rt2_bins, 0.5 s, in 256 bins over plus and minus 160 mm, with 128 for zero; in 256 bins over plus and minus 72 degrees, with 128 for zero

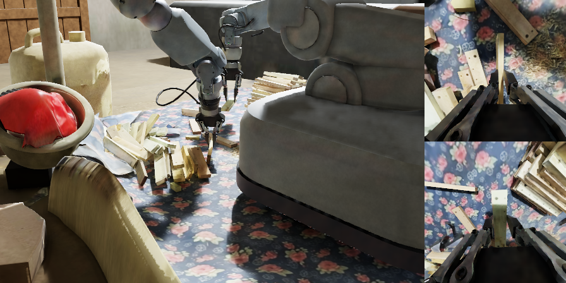R 466 -190 102, -3 4 -100, -83 -56 0, 30. L 276 88 35, 19 -21 -96, -73 -68 0, 12. Camera -683 969 515, 69 -64 -34, -68 -74 0

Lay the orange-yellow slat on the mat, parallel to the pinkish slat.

0 128 128 128 128 128 128 255 128 128 144 128 128 128 255
